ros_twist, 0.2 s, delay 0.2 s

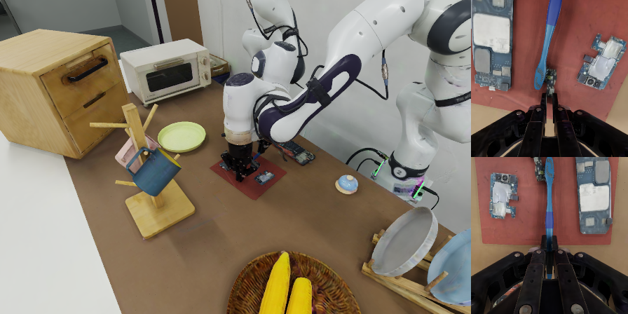R 403 58 42, 29 10 -95, 16 -99 -5, 9. L 531 101 15, 0 0 -100, -39 92 0, 10. Camera 898 574 638, -44 -60 -67, -80 59 0

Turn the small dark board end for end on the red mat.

right_twist: {linear: {x: 0.000, y: 0.000, z: 0.000}, angular: {x: -0.02, y: 0.00, z: 0.02}}
right_gripper: {position: 0.000}
left_twist: {linear: {x: 0.000, y: 0.000, z: 0.000}, angular: {x: 0.00, y: 0.00, z: 0.00}}
left_gripper: {position: 0.000}
